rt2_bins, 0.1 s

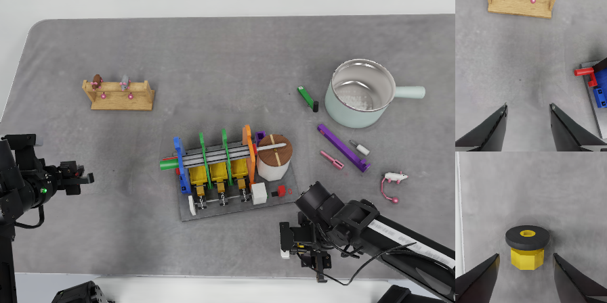R 148 -141 36, -1 20 -98, 100 1 -1, 44. L 251 332 214, 59 -9 -80, 2 -99 12, 33. Camera -1 2 866, 41 4 -91, 2 -100 -3

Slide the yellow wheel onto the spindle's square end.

0 128 128 127 128 128 128 130 128 128 128 128 128 128 157
